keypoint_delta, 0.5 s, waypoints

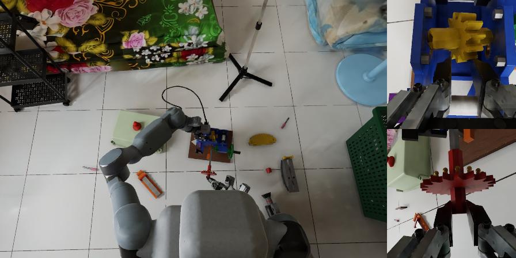R 84 1373 194, -56 59 58, 67 73 -9, 17. L 90 1356 416, 59 81 -6, -10 0 -100, 20. Camera 1515, 0 95 32, 100 0 0

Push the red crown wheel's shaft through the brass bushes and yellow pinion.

R499496509509511499490490502 L500500500502500520498500480
